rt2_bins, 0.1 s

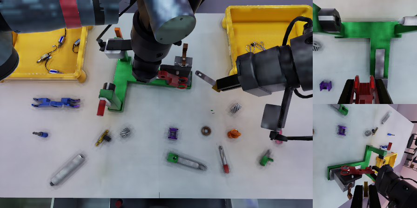R 288 -137 263, 2 70 -71, -13 71 69, 6. L 382 42 153, 1 19 -98, 99 -11 -1, 28. Camera 143 3 602, 29 0 -96, 1 -100 0

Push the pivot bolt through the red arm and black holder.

0 128 128 128 128 128 128 255 129 128 128 128 128 128 255
